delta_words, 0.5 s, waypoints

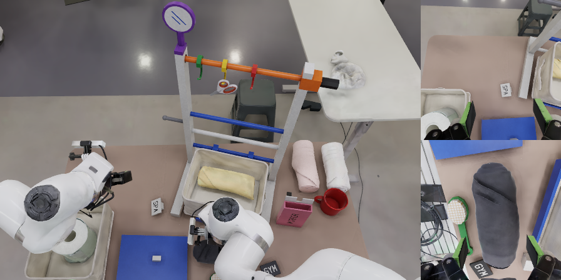R 41 1113 298, 1 100 0, 5 0 100, 86. L -290 857 433, 10 80 59, 98 -17 7, 83. Camera 1233, 0 84 55, 100 0 0

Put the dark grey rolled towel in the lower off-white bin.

R left 41 down 46 away 3 ccw 3 open 1 L right 0 close 1
